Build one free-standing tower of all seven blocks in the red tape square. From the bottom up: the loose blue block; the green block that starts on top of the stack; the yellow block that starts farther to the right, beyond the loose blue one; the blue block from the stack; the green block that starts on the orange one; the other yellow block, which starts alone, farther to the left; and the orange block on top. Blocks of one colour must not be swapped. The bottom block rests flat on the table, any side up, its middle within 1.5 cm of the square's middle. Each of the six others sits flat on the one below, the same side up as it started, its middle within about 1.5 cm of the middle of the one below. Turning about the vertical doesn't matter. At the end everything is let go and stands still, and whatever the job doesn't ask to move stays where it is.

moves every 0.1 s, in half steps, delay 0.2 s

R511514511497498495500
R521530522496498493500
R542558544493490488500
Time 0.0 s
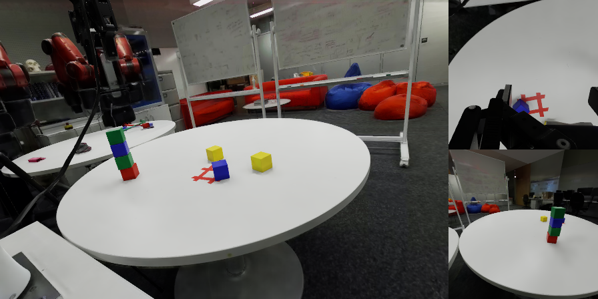C518 R440485369493600504425492566087e352419290

R557580559490482485500
R575604578490464489500
R585622591493448494500
R596632598495432497500
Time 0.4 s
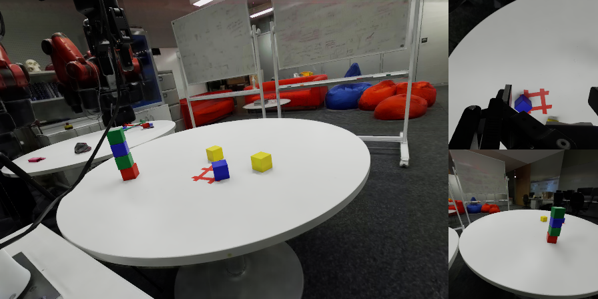C518 R446494376499600502421498561087e358415296

R602636600496422499500
R606636599496418499500
R610632602496418499500
R609632605496426499500
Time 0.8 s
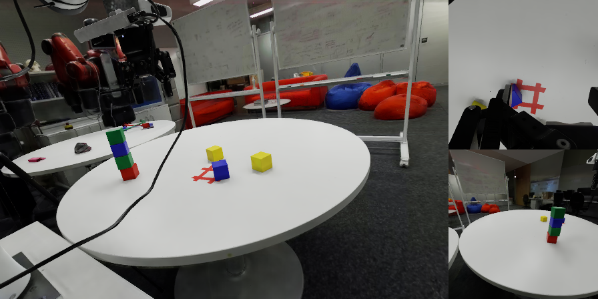C518 R458514389500600501404499530087e374410312

R606634609498432499500
R604638608498448499500
R604644606498462499500
R593638593498478499500
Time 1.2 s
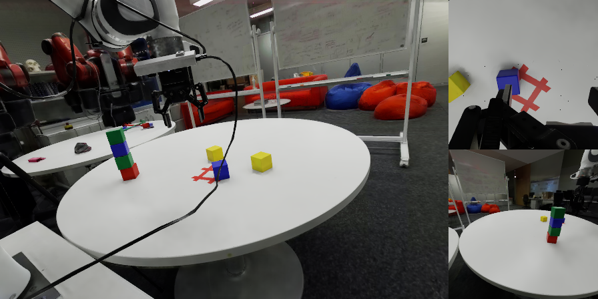C518 R471534403499600501400499495087e390412334

R582630582498488499500
R558604561501492498500
R540578544
R528542528
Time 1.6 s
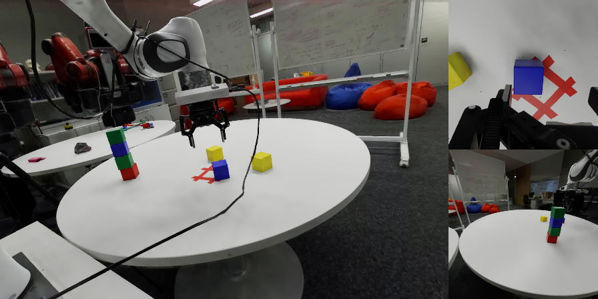C518 R481554413499600498401499487087e401420353

R520514518
R515496514
R511490511
R508492510
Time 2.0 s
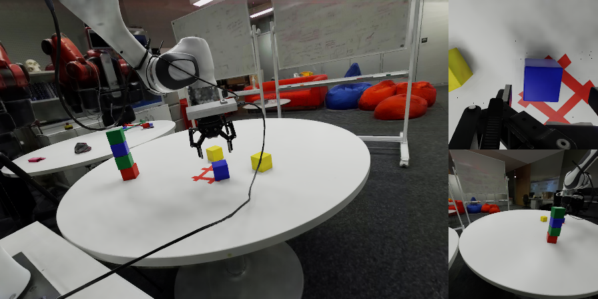C518 R483560415500600498401500486087e405425360

R506494508
R503498505
hold
hold
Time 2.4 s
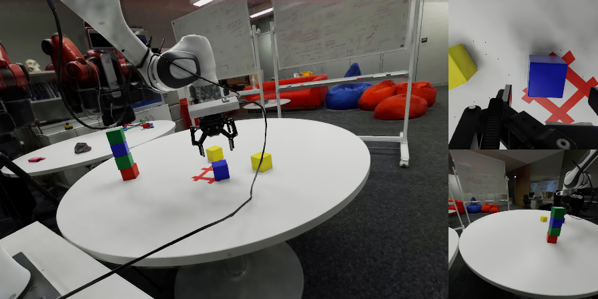C518 R484559416500600500401500485087e406425359

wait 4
R497516497500502500500
R497532497
R495558495498504499500
R494580492
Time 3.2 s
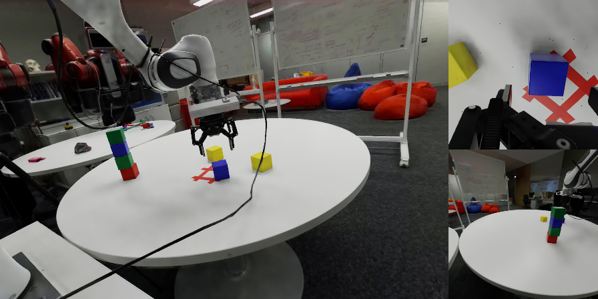C518 R484560417500600501401500486087e407426360

R494576492
R495566495
R499544496
R501526498
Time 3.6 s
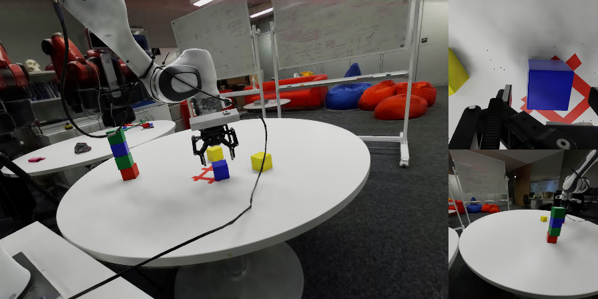C518 R483570416500600500401500487087e409429363

R502512501
R502504501
hold
hold
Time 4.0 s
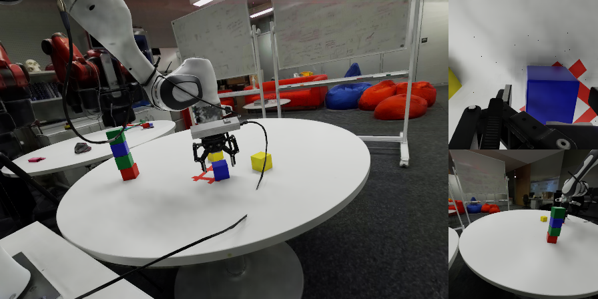C518 R483573415500600499401500487087e410431365

R502502501500502500460
R502502501500502500460
R502502501500500500460
R502502501500500500460
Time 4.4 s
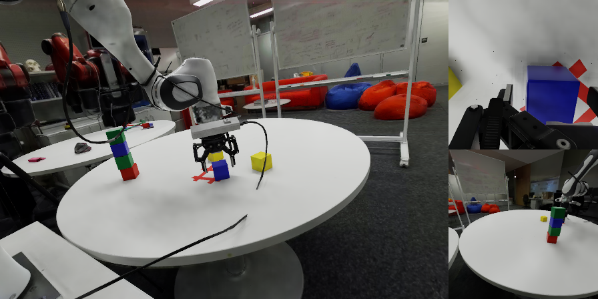C518 R483573415500600500401500488075e410431365

R502502501500500500460
R502502501500500500460
R499488502500500500460
R499476502500500500460
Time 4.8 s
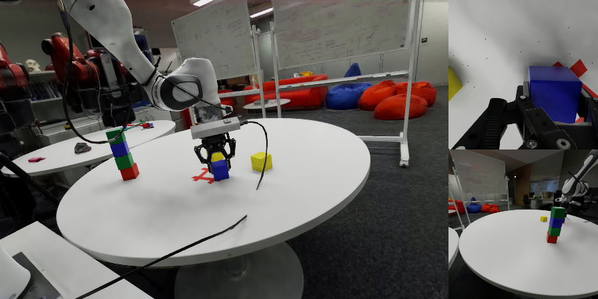C518 R483573415500600500401500488050e410431365

R497460505500514500460
R490446508499528502490
R480442511499548502490
R469442515497560503490
